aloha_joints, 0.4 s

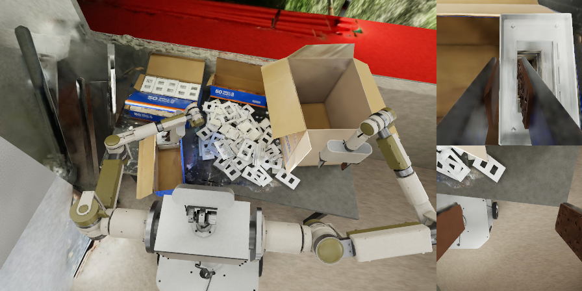R joints 32 14 -110 108 116 38, 310 -475 395, 1 -1 -100, -1 -100 1, 84. L joints 13 82 -66 -69 112 -158, 524 273 114, -10 50 -86, 98 19 -1, 15. Camera -148 -43 1386, 45 3 -89, 8 -100 1
[0.225, 1.434, -1.155, -1.198, 1.958, -2.765, 0.18, 0.562, 0.247, -1.912, 1.889, 2.028, 0.665, 1.00]

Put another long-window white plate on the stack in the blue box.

[0.245, 1.437, -1.144, -1.179, 1.948, -2.761, 0.00, 0.562, 0.247, -1.912, 1.889, 2.028, 0.665, 1.00]
